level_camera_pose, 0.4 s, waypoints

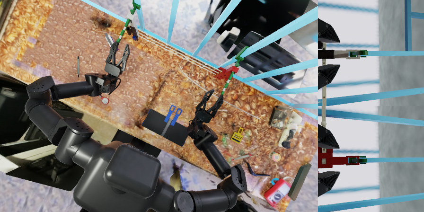R 295 779 48, 42 -35 84, 90 1 -45, 44. L -179 776 293, 41 -35 84, 90 2 -43, 43. Camera 996, 0 100 -2, 100 0 0
R574695262542465584590501455044 L455694323541465584590502457043

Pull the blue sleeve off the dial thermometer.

R568697254542471586590505457044 L450696314543469585590504456044
